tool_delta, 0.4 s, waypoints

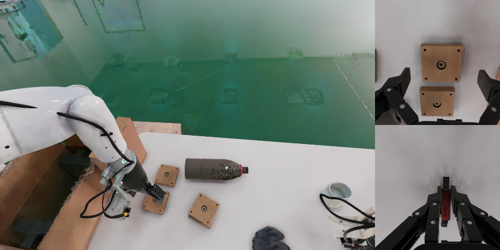R 394 683 97, 4 100 -1, 20 0 98, 14. L -207 630 238, 0 100 -1, -96 0 28, 94. Camera 712, -9 75 66, 99 12 0

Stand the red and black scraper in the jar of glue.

R476536427472521533486 L500500500500500500501
